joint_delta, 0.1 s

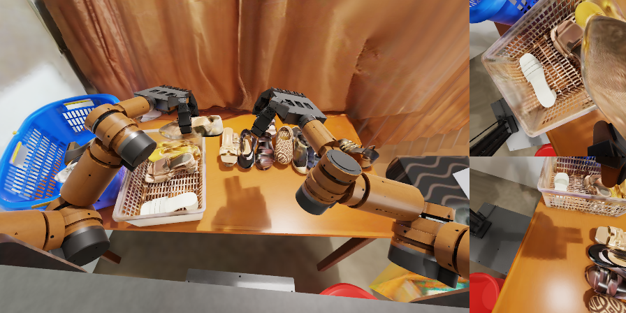R joints 139 -100 34 79 -41 -74 -90, 603 -38 341, -11 51 -85, -90 31 30, 100, tips -94 -62 159, -139 -166 150, -115 -188 148, -37 -90 43, -19 -109 35. L joints 49 103 -71 -92 27 68 -31, 647 227 288, -26 -19 -94, 88 34 -32, 42, tips -85 60 158, -114 135 142, -84 145 139, -37 90 43, -18 109 35. Torso joints 609. Base. Head 4 50. Camera 95 3 797, 64 6 -77, 8 -100 -1

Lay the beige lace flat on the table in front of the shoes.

R524495506472526530503499t500501500i500500500m501501500r500500499l500500500 L478543533556530494465497t500500500i500500501m500500500r500500500l500500500 B500500501
